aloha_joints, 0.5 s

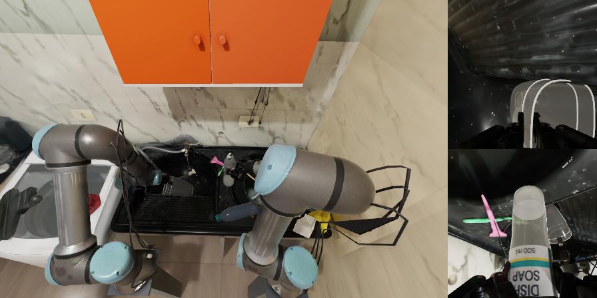R joints 73 -81 145 -173 -37 -67, 465 -87 162, 40 71 -58, -86 50 1, 56. L joints 92 -47 122 -163 -130 3, 488 292 -52, 1 -64 -76, -1 76 -64, 14. Camera -120 -48 971, 67 0 -75, 2 -100 2
[1.613, -0.817, 2.123, -2.847, -2.272, 0.045, 0.16, 1.283, -1.405, 2.536, -3.022, -0.654, -1.164, 0.64]

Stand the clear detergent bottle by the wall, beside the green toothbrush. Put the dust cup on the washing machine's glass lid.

[1.698, -1.184, 2.169, -2.503, -2.346, 0.127, 0.00, 1.309, -1.242, 2.227, -3.107, -0.747, -0.870, 0.19]
